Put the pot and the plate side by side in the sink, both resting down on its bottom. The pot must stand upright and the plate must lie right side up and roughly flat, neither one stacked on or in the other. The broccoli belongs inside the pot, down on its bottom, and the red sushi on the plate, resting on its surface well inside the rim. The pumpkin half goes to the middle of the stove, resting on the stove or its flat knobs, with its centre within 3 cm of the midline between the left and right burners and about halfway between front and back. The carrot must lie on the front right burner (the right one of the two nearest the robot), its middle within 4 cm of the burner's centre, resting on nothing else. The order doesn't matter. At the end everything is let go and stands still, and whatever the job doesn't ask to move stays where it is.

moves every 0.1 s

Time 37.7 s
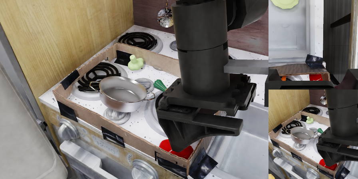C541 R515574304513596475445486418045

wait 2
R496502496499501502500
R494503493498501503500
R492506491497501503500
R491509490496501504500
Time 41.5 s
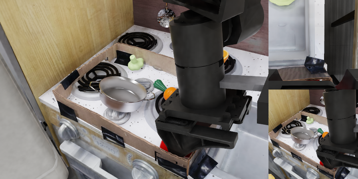C541 R514579303512596475444486418037

R500500500500500501460
R502498502501500499470
R503498502501501499473
R503498502501501499473
R503498502501501499473
R506492506503501497490
R510486509504501495490
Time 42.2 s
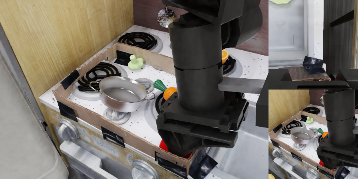C541 R513580303512596474445485418027

R512475512505501495490
R515465515506501493490
R511453513504501495490
R503447509501501498490
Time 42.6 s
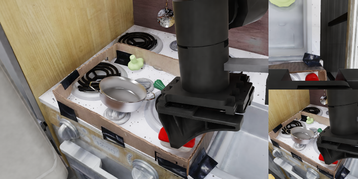C541 R513571303508596472446481418027

R504460509502501497490
R509477511505501494490
R509487509505501494490
R507489507504501495490
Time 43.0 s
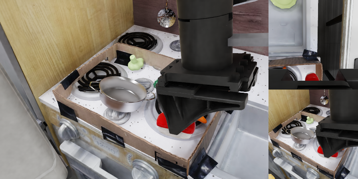C541 R513565304508596472446481418027

R507489507504501494490
R507489507504501494490
R506490506503501495490
R505494504502501497490
